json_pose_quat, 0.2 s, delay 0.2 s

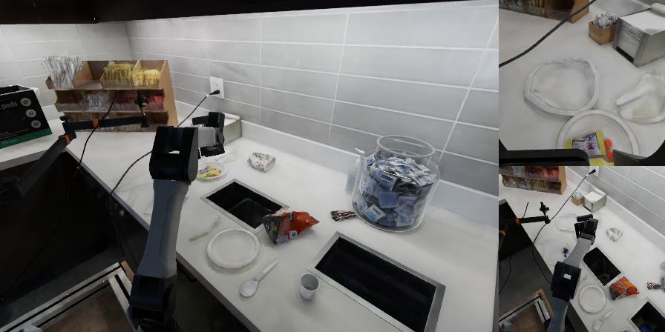R 443 431 107, 25 84 -48, 96 -29 -1, 67. Camera -54 -352 575, 60 63 -49, 72 -69 -2
{"arm": {"position": [0.443, 0.431, 0.107], "rotation": [0.308, -0.692, -0.512, -0.406], "gripper": 0.067}}

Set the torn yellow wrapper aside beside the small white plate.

{"arm": {"position": [0.436, 0.436, 0.063], "rotation": [0.314, -0.709, -0.522, -0.355], "gripper": 0.069}}
